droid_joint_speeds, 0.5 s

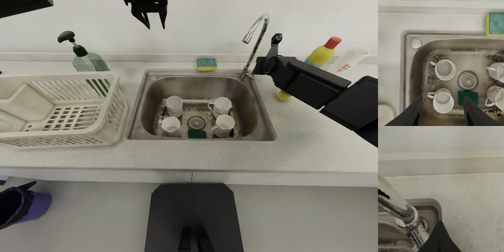R joints -55 42 64 -80 -67 -37 28, 749 -317 64, 83 -7 -55, -8 -100 1, 0. L joints 98 -25 -90 89 90 63 -74, 677 118 254, 41 -1 -91, -1 -100 0, 43. Torso joints 78. Base. Camera 220 24 413, 51 -1 -86, -2 -100 0

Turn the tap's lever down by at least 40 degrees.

[0.10, 0.12, 0.04, -0.08, 0.01, 0.68, -0.10, 1.00, 0.04, 0.00, -0.06, 0.01, 0.05, -0.01, 0.05, 0.56, 0.000, 0.000, 0.000, -0.004]
